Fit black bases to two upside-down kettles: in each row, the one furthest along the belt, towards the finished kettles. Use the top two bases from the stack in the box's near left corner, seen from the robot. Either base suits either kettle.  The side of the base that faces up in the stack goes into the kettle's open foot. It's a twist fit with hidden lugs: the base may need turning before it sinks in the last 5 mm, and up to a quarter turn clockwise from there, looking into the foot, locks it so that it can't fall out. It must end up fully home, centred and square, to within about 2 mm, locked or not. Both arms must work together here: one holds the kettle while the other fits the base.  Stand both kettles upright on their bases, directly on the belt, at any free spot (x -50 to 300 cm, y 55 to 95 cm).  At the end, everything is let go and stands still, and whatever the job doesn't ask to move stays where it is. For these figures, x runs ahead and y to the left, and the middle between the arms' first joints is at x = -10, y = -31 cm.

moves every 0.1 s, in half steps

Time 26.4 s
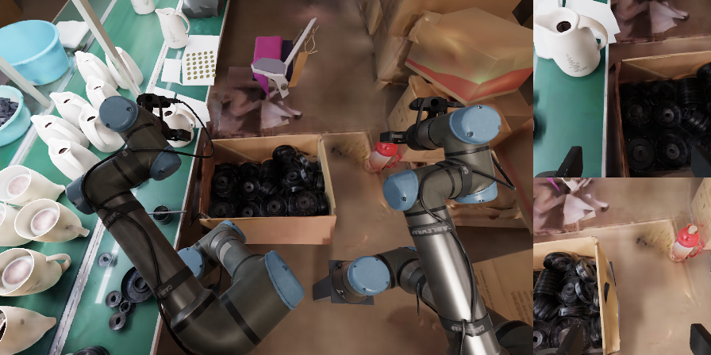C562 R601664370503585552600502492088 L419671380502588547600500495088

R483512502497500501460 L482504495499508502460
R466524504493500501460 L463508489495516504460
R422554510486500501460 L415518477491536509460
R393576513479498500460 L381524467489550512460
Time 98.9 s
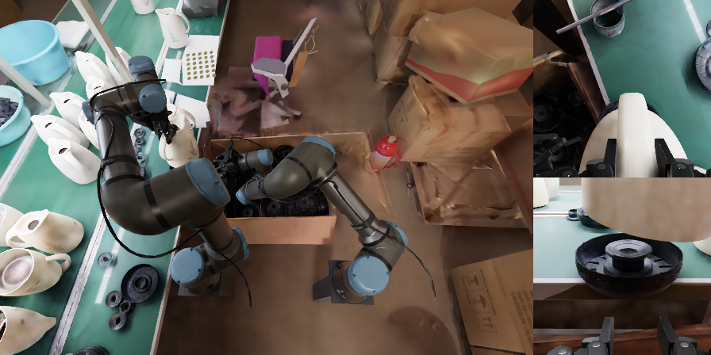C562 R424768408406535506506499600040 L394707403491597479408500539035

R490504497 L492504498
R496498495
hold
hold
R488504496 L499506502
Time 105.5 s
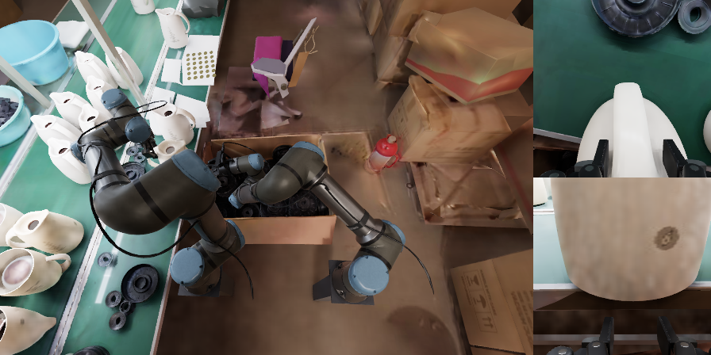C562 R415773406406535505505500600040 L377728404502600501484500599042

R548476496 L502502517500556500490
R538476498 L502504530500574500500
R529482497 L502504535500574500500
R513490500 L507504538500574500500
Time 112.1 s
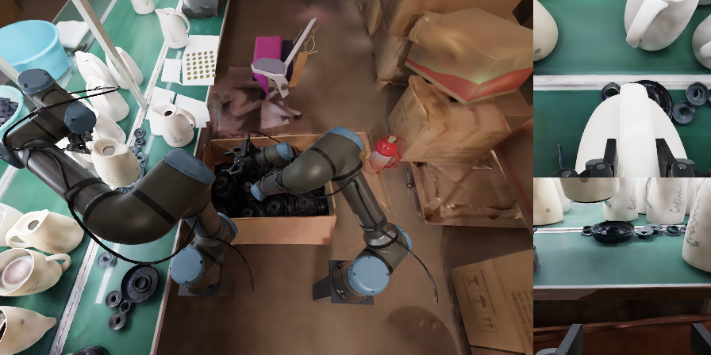C562 R445750404406534505505500600088 L332691383481598502502498600036

R512490499 L380494410500466500490
R505496498 L380494407500466500490
R500502500 L378494415500468500490
L378496423500472500490
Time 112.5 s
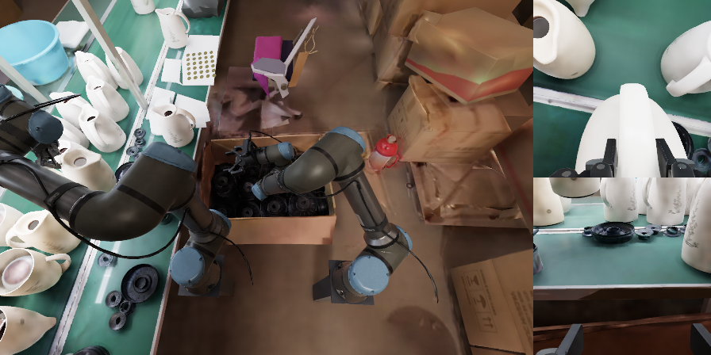C562 R446749404406535505505500600088 L310690367481598498482498598036

L375502453500482500490
L375508475500490500490
L372512497
L371514498
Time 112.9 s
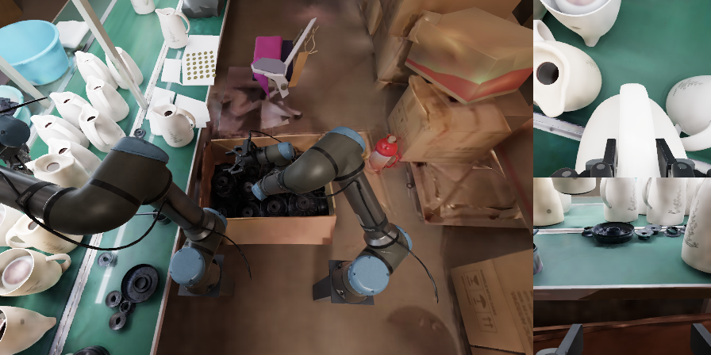C562 R446749404406535505505500600088 L288691362481598497476498597036

L379522505
L385530506
L394538506
L397542505
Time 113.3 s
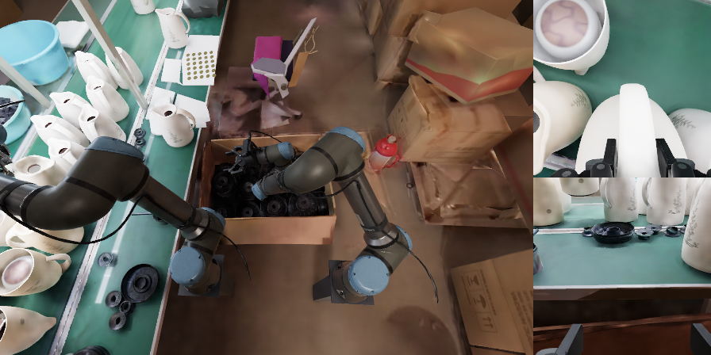C562 R446749404406535505505500600088 L267696363481598497476498597036

L410548506
L419554506
L432560504
L436562504
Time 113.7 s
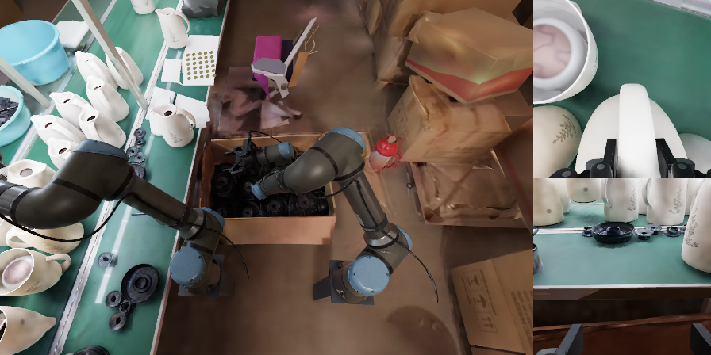C562 R446749404406535505505500600088 L253705364481598497476499597036

L455560503
L467556502
L486550501
L494550499
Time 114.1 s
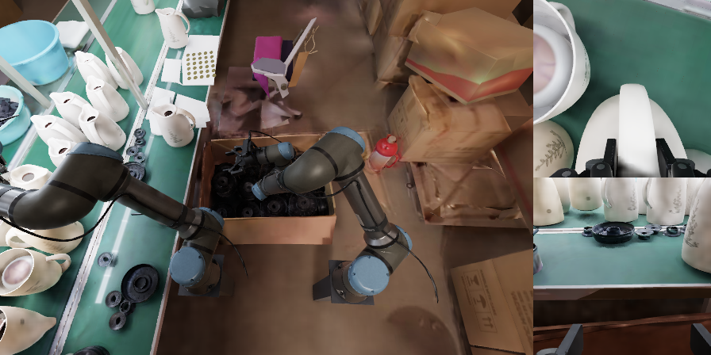C562 R446749404406535505505500600088 L248714365481598497476498597036

L492544498501500494490
L484542496503500490490
L472536494505500482490
L466532491504500480490
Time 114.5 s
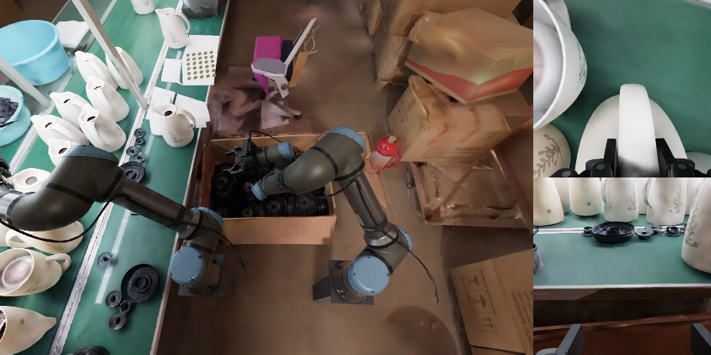C562 R446749404406535505505500600088 L245721364488599499476498597036

L468526492503500481490
L474524493502498488490
L482520495502498492490
L482518495501498494490
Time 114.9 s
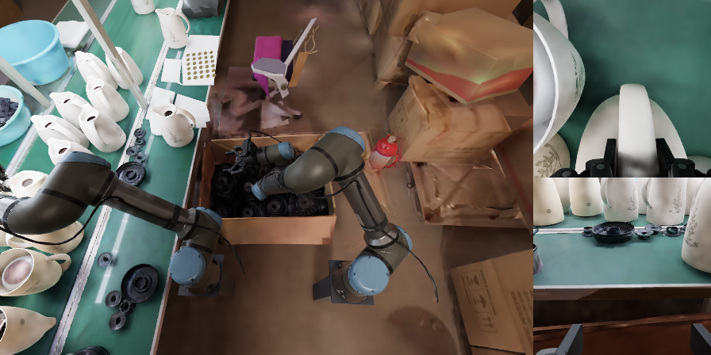C562 R446749404406535505505500600088 L240725363495600500475499597036

L487518495499500493490
L486518497499500493490
L488514496
L492512498
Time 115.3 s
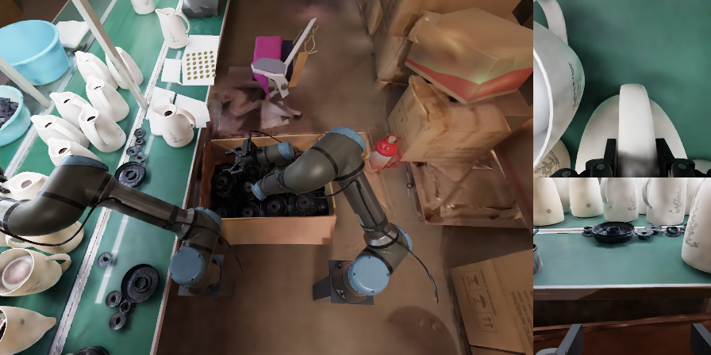C562 R446749404406535505505500600088 L238727362499600500475500597036

L496506498
L497506501
hold
hold
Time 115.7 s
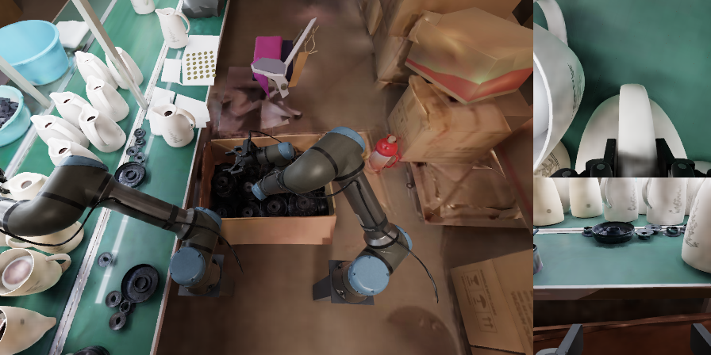C562 R446749404406535505505500600088 L238727362499600500475500597036

hold
hold
L500502500501500498517
L500502500501500498517
L500502500500500500517
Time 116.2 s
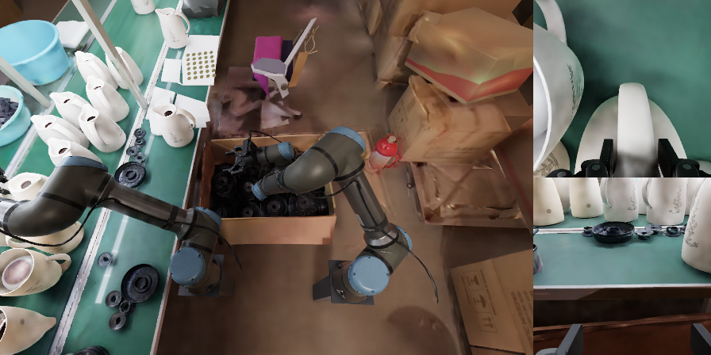C562 R446749404406535505505500600088 L238728362499600500475500597047

L501500498500500500512
hold
L502494501
hold
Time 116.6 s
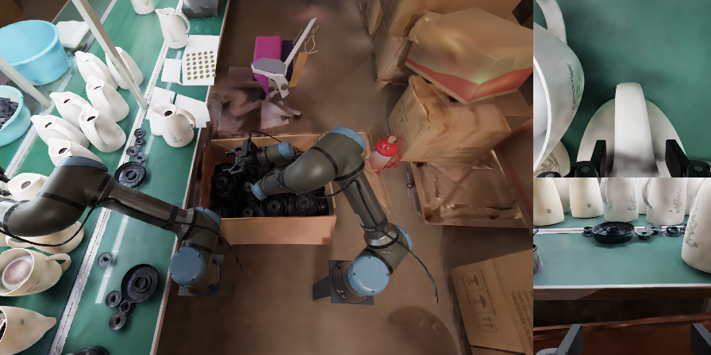C562 R446749404406535505505500600088 L238728362500600500475500597053

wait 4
L500488500
L502478501
L507452499
L512436499
L535424498500500500536
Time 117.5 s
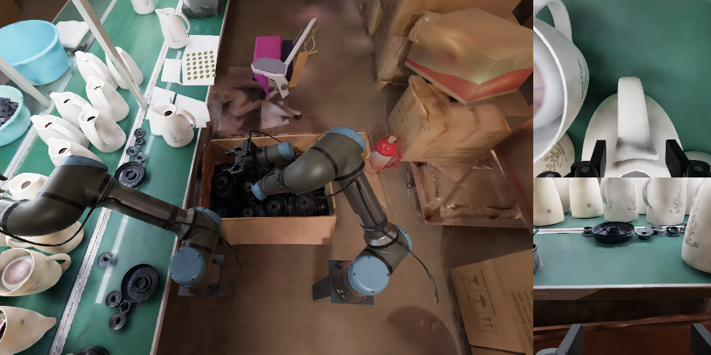C562 R446749404406535505505500600088 L239719362500600500475500597053

L558430497501500498536
L590442497501500498535
L602446496500500500522
L613452493500500500509
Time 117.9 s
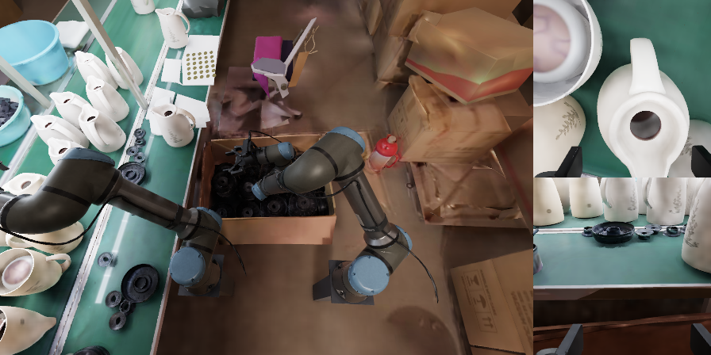C562 R446749404406535505505500600088 L255708361500600500475500597088

L612450490
L612454479
L611456472
L606458464
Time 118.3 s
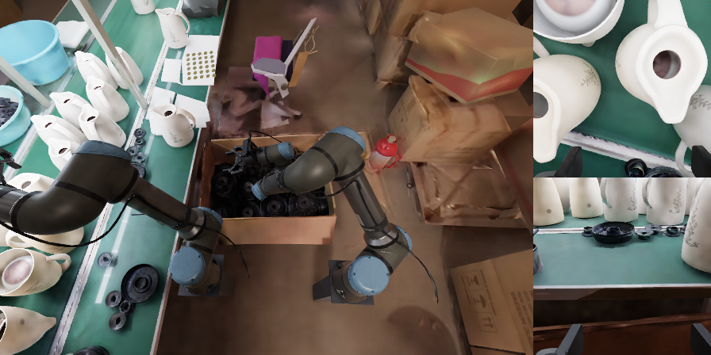C562 R446749404406535505505500600088 L275700357500600501475500597088

L601460461
L575470470
L554480477
L522492489
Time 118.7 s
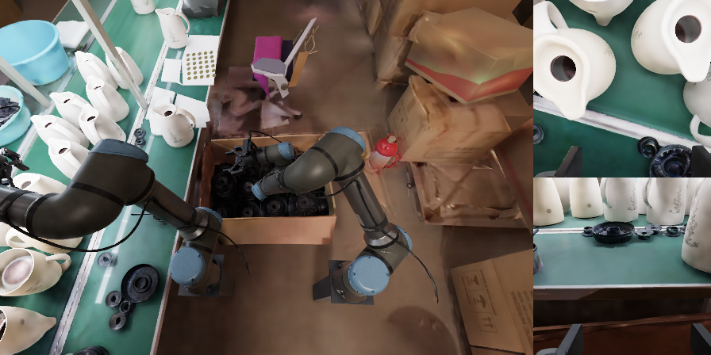C562 R446749404406535505505500600088 L288695352500600501475499597088

L510498494
hold
hold
hold
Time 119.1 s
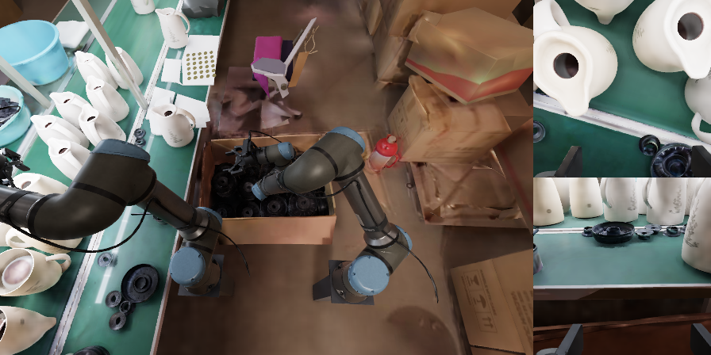C562 R446749404406535505505500600088 L289695352500600501475499597088

hold
hold
hold
hold
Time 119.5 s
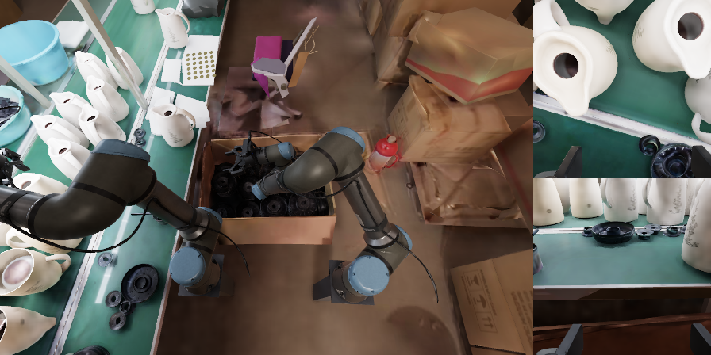C562 R446749404406535505505500600088 L288695352500600501475499597088

hold
hold
hold
hold
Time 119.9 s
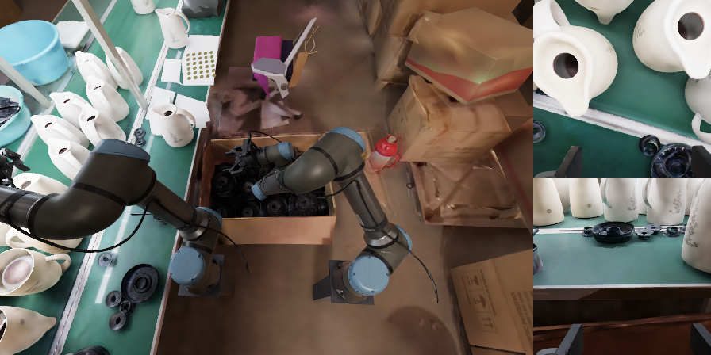C562 R446749404406535505505500600088 L288695352500600501475500597088

done
